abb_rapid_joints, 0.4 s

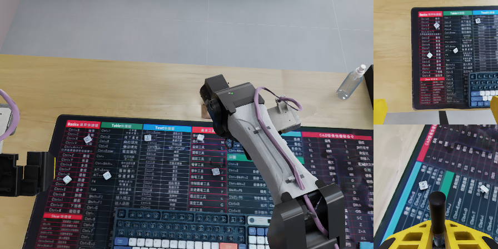R joints 23 130 117 -82 42 95, 435 -181 132, 21 -64 -74, -94 -34 3, 9. L joints 13 76 97 -84 7 11, 271 291 313, 47 -2 -88, 0 -100 2, 94. Camera 75 0 852, 47 2 -88, 6 -100 1
T_ROB_R: MoveAbsJ [23.4,130.4,117.4,-82.0,41.9,95.0], vmax, fine, tool0;
T_ROB_R: g_MoveTo 9.5;
T_ROB_L: MoveAbsJ [12.6,76.1,97.4,-83.8,7.0,10.6], vmax, fine, tool0;
T_ROB_L: g_MoveTo 94.4;

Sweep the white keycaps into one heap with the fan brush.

T_ROB_R: MoveAbsJ [16.0,132.1,120.1,-77.2,47.6,88.3], vmax, fine, tool0;
T_ROB_R: g_MoveTo 0.0;
